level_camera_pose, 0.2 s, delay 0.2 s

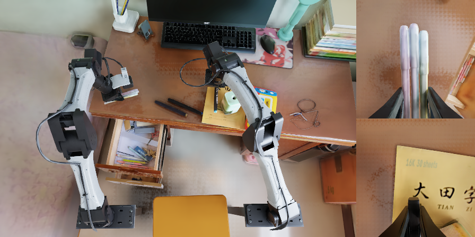R 166 855 486, 9 95 30, 99 -6 -9, 13. L -241 868 429, 36 93 5, 33 -7 -94, 29. Camera 921, 0 94 35, 100 0 0
R541714371509595530599494491013 L440717357536593505533493406029

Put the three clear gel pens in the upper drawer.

R541710373508593535599495489000 L439709359535593512531501405000
